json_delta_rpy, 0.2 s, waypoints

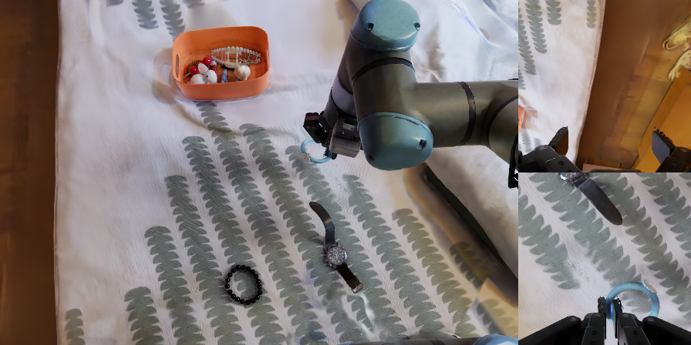R 420 -263 92, 2 5 -100, 59 80 5, 9. L 375 321 430, 48 1 -88, 1 100 2, 88. Camera 144 3 760, 39 -17 -91, -39 -92 0

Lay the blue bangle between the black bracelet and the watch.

{"right": {"position": {"x": -32.1, "y": 26.5, "z": 40.6}, "rotation": {"roll": -1.9, "pitch": 1.3, "yaw": 0.0}, "grip": 0.00}}
